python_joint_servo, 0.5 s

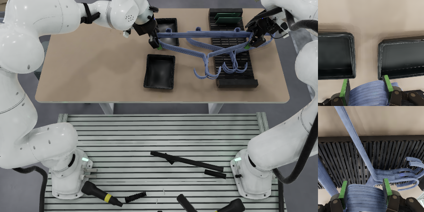R joints 16 3 -23 -124 27 121 68, 533 -403 96, 0 37 -93, -100 -1 0, 57. L joints 17 24 -53 -111 0 139 -122, 528 9 97, 0 -38 -92, 100 1 0, 57. Camera -192 7 945, 42 0 -91, 0 -100 0
right.servo_j([0.278, 0.048, -0.410, -2.171, 0.471, 2.103, 1.179])
right.gripper.move(0.057)
left.servo_j([0.294, 0.426, -0.932, -1.938, -0.002, 2.431, -2.129])
left.gripper.move(0.057)

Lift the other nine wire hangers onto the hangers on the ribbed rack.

right.servo_j([0.201, 0.172, -0.455, -2.013, 0.496, 2.012, 1.077])
right.gripper.move(0.018)
left.servo_j([0.064, 0.611, -0.813, -1.655, 0.143, 2.339, -2.252])
left.gripper.move(0.016)
